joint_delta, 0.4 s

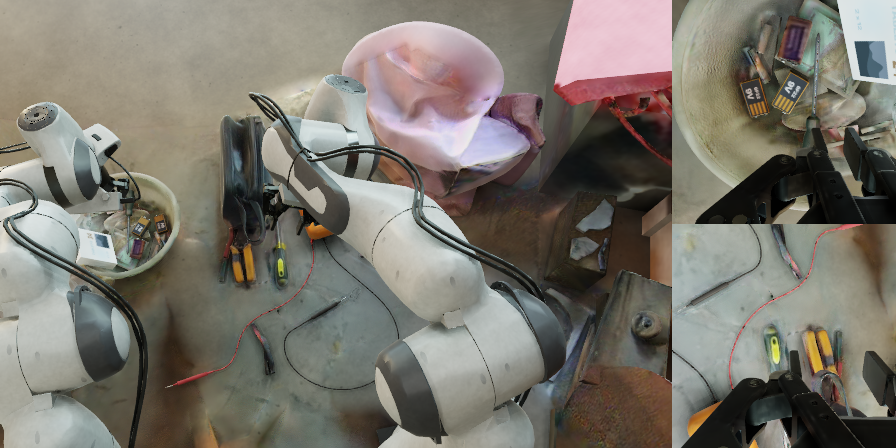R joints 16 -1 -5 -122 27 107 9, 452 -65 262, -27 40 -88, 23 91 34, 50. L joints -3 23 8 -106 -5 129 13, 634 309 149, 0 0 -100, 11 99 0, 20. Camera -10 -74 1315, 39 -8 -92, -20 -98 0

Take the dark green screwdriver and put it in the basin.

done
